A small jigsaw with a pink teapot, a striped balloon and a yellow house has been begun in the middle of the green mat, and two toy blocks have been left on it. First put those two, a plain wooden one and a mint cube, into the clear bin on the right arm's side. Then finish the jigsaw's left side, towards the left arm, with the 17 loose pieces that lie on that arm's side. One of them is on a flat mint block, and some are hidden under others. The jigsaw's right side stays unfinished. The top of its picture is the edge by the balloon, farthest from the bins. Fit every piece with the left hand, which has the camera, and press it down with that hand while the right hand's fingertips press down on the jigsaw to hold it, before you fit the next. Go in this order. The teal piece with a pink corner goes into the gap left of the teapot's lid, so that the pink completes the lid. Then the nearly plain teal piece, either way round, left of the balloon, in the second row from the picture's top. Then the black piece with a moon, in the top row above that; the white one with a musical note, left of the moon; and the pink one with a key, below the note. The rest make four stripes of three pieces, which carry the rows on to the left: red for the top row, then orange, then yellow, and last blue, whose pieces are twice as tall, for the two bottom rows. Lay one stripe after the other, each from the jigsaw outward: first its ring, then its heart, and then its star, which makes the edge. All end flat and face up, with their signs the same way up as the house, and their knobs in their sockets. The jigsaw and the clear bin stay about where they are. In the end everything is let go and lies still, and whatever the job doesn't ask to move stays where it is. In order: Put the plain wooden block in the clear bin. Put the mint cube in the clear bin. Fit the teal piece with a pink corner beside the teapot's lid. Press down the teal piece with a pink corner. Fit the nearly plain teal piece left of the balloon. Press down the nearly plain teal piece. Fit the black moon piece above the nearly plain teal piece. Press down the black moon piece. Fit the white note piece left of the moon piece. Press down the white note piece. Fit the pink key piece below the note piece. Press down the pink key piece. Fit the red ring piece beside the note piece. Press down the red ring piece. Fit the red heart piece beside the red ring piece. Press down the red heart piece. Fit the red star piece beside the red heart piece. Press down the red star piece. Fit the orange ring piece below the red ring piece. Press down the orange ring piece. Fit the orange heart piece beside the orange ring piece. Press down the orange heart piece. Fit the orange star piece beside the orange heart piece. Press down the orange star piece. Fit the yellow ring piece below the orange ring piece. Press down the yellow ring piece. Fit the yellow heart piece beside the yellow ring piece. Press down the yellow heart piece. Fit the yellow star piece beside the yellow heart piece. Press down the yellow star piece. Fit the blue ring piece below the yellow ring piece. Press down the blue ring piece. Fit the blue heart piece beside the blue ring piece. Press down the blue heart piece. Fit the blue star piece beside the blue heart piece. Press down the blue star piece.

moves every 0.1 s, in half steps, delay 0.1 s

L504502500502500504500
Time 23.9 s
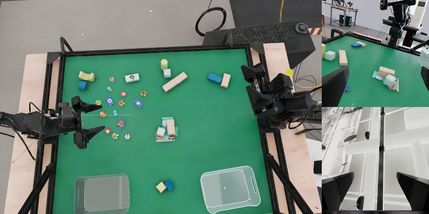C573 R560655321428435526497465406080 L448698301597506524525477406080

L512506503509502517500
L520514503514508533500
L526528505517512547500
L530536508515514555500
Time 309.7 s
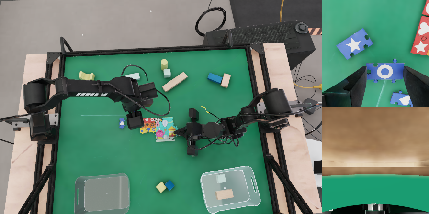C573 R511740295409542506493500400000 L473736315500600501522501403039

R506510500 L584510394498522502500
R508512500 L563512403500520500500
R508512502 L544510422500514500500
R506510500 L525506453500508500500
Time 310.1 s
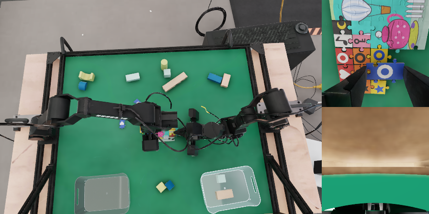C573 R511740295410542506493500400000 L488739295500600501507501400039

R506512500 L511502483
R506512498
R508512500
R508512500
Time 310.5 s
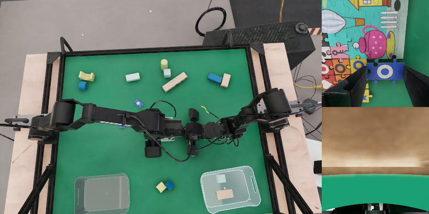C573 R511740295409542506493500400000 L490739291500600501505501400039

R506512500
R506512500
R506510500
R506510502
R508512500
R506512502
R506512500
R506510502 L500504500
R508512500 L500508498
R508512502 L500510498
R506512500 L498506498
R508512502
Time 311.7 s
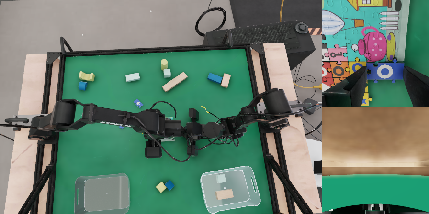C573 R511740295409542506493500400000 L490741291500600501505501400039

R506510500
R506512500
R506510500
R508512500
R506510502
R506512500
R506510500
R506510500 L500500502500502500514
R506512502 L500500500500502500507
R506512500
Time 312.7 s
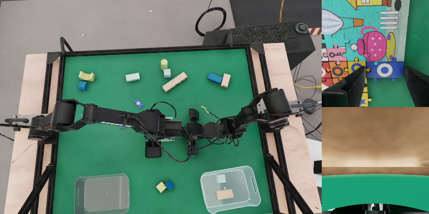C573 R511740295409542506493500400000 L490741291500600501505501400046

R506510498
R508512500
R508512500
R506512502
R506510500 L500498500
R506510502 L498494500
R508512500 L502496500500500500460
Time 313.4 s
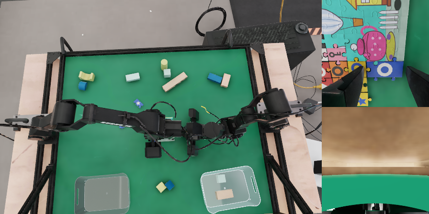C573 R511740295409542506493500400000 L490741291500600501505501400047

R506510502 L504496500500500500460
R506512500 L502502500500500500467
R508512502 L500506500500500500487
R508512502 L498508500
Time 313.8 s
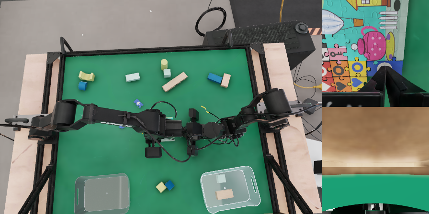C573 R511740295409542506493500400000 L490740291499600501505501400000

R506512500 L498510500
R506512500 L498508498
R506510502 L498510500
R508512502 L498510502
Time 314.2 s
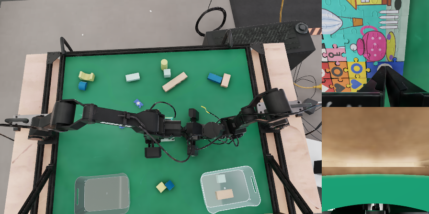C573 R511740295409542506493500400000 L490741291500600501505501400000

R506512500 L498510500
R506512500 L498508500
R506512500 L498508500
R508512502 L498508500
R508512502 L496508500
R506510500 L498508500
R506512500 L496508500
R506510500 L498508500
R506510500 L498508500
R508512502 L498506502
R506512500 L498508500
R506510500 L500498500
R506512500 L502488500
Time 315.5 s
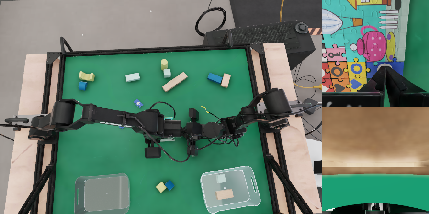C573 R511740295409542506493500400000 L490741291501600501505501400000

R506512502 L500478500500484502534
R508512500 L496472500498468500534
R506510500 L500478498498446498525
R506512500 L500492498498430500506
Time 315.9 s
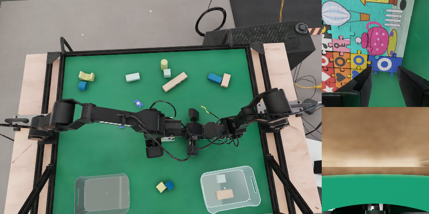C573 R511740295409542506493500400000 L490738291499600501519501402030

R506512500 L500500500498424502500
R508512502 L502498500498422500500
R508512502 L502500500498454500500
R506512502 L500502500500486500500
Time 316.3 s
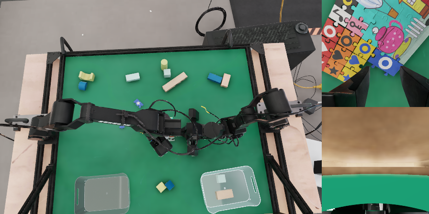C573 R511740295409542506493500400000 L490737291499600500564501423033

R506510500
R506510500
R508512500
R506510502
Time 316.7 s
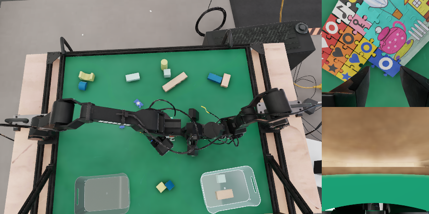C573 R511740295409542506493500400000 L490738291499600500565500424033

R506512500
R506510500
R506510500
R508512500 L496498502498496500500
R506512502 L485496511498484500500
R506512500 L469496520498470500500
R506512500 L450498531500456500500
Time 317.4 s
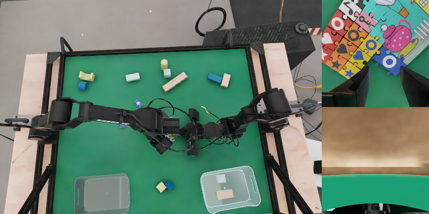C573 R511740295409542506493500400000 L488737292499600499571500429033

R508512500 L436500537500446500500
R508512500 L426502538498440500500
R506510502 L420504538498438502500
R506510500 L418508534498438502500
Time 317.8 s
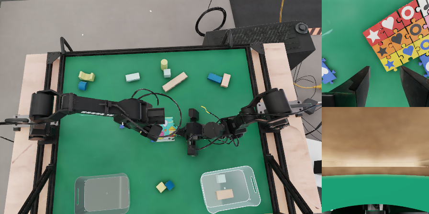C573 R511740295409542506493500400000 L475737299500600499592500460033

R506512502 L420510526498442500500
R508512500 L429512520500450500500
R506510500 L445510513498462500500
R506510498 L466506508500478500500
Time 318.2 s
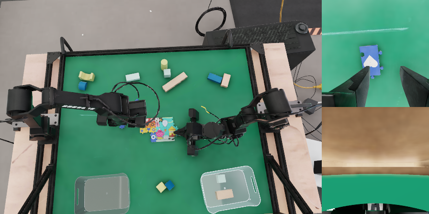C573 R511740295409542506493500400000 L460738304500600499600500498033

R506510500 L486502503500492500500
R508512502
R506512500
R506512500
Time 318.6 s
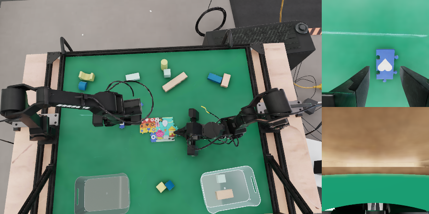C573 R511740295409542506493500400000 L457739305500600499600500504033

R508512500
R508512500
R506512502
R508512502
R506510500
R508512500
R506512500 L500504502
R506512500 L502508500
R506510500 L500510500
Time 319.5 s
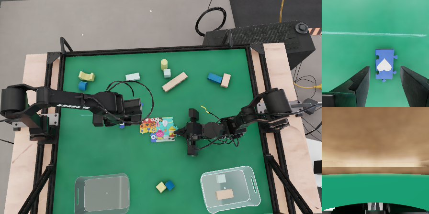C573 R511740295410542506493500400000 L457739305500600499600500504033

R508512502 L500510500
R506510500 L498510500
R506512500 L500510500
R506512500 L500510500
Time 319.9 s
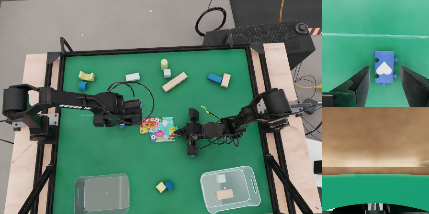C573 R511740295409542506493500400000 L457741305500600499600500504033

R508512500 L500508502
R508514502 L498504502
R506512500
R506510500
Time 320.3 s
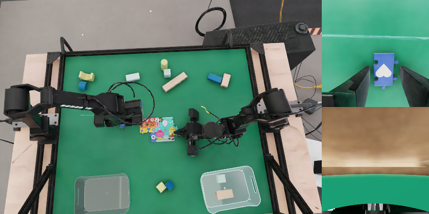C573 R511740295409542506493500400000 L457742305500600499600500504033

R508512500
R506510500
R506512502
R506510502
R508512500
R506510500
R506512500 L498502500500498500482
R506510502 L500500500500498500482
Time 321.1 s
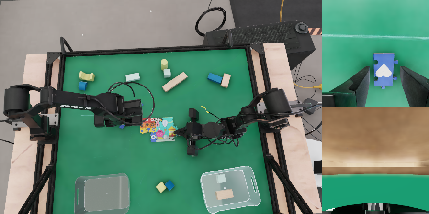C573 R511740295409542506493500400000 L457742305500600499600500504030

R508512502 L500500498500498500488
R506510500 L500498500500498500495
R506510498 L502496500500500500495
R506512502 L502498500500500500495
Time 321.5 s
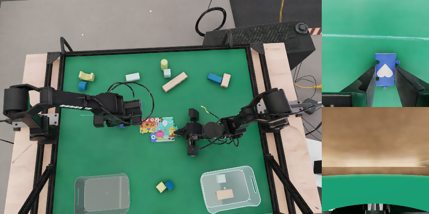C573 R511740295409542506493500400000 L457742305500600499600500505020

R506512502 L502482500500516500505
R508512502 L500464500500532498500
R506510500 L502472500502568498500
R506510500 L502490500504594498500
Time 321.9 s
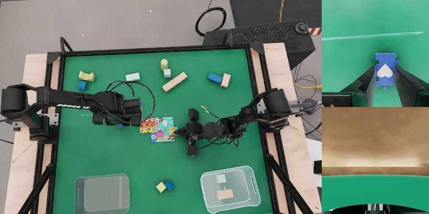C573 R511740295409542506493500400000 L457739305500600499600500495020

R506510500 L502500500504608498500
R506512502 L500500500502608500500
R508512502 L502498500502608500500
R506512500 L502498502504608498500
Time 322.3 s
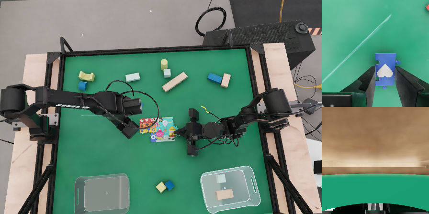C573 R511740295409542506493500400000 L457737305500600500567500425020

R506512500 L502498500504608498500
R506510500 L500500500504608500500
R508512502 L504498500502608498500
R506510502 L502498500502606498500
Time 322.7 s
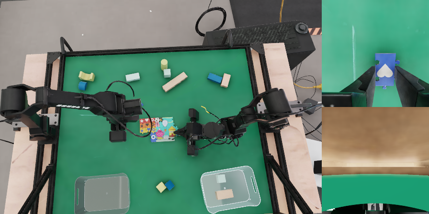C573 R511740295409542506493500400000 L456737305500600501497501400020

R506510500 L502498500502608498500
R506512500 L500498500504608500500
R506512500 L500498500502564500500
R506510502 L500498500500522498500
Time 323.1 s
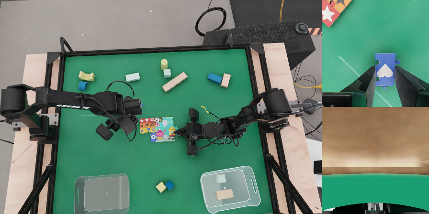C573 R511740295410542506493500400000 L456737305500600501437501423020

R508512500
R508512500
R506510500 L504498500
R506512500
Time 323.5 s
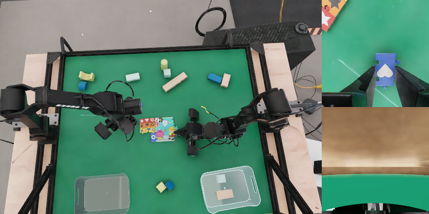C573 R511740295409542506493500400000 L456737306501600501430501429020

R506510502
R508512502
R506510500
R506512500
R506512500
R508512502 L508498498500504500500
R508512500 L531498490502520500500
R506510502 L559498477502540500500
R506510502 L582498466502556500500
